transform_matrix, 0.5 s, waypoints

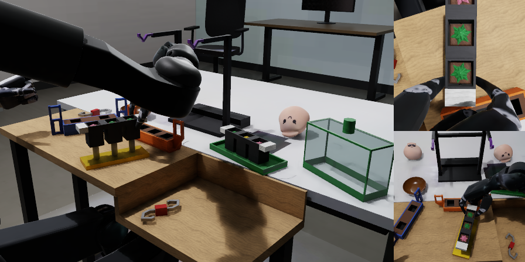R 424 -19 88, -34 10 -94, 28 96 1, 35, tips -3 92 169, -5 145 185, -15 93 120, -33 96 122, -55 97 119. L 320 254 167, 38 -91 14, 84 40 36, 90, tips -3 89 162, -3 198 157, 8 104 106, 27 105 107, 46 109 110. Camera -155 -801 418, 67 66 -34, 70 -72 -1
right matrix: -0.900 0.276 -0.336 0.424 0.257 0.961 0.102 -0.019 0.351 0.006 -0.936 0.088; gripper: 0.035; thumb: -0.003 0.092 0.169; index: -0.005 0.145 0.185; middle: -0.015 0.093 0.120; ring: -0.033 0.096 0.122; little: -0.055 0.097 0.119
left matrix: 0.390 0.839 0.379 0.320 0.017 0.405 -0.914 0.254 -0.921 0.363 0.144 0.167; gripper: 0.090; thumb: -0.003 0.089 0.162; index: -0.003 0.198 0.157; middle: 0.008 0.104 0.106; ring: 0.027 0.105 0.107; little: 0.046 0.109 0.110

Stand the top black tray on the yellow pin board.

right matrix: -0.905 0.277 -0.321 0.425 0.265 0.961 0.082 -0.021 0.332 -0.011 -0.943 0.066; gripper: 0.000; index: -0.004 0.145 0.185
